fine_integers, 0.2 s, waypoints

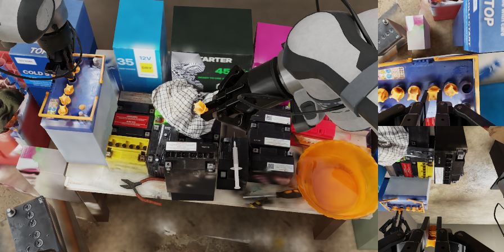R 430 -23 367, 1 75 -67, -100 1 0, 14. L 625 302 240, 1 0 -100, 98 -18 1, 15. Camera 11 10 1049, 49 1 -87, 0 -100 -1
43043,-2313,36741,-17148,17257,7664,1409,62506,30243,23983,24104,20056,44,1528

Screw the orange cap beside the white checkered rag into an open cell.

43184,-2430,36631,-17140,17288,7640,0,62518,30243,23998,24102,20055,48,27
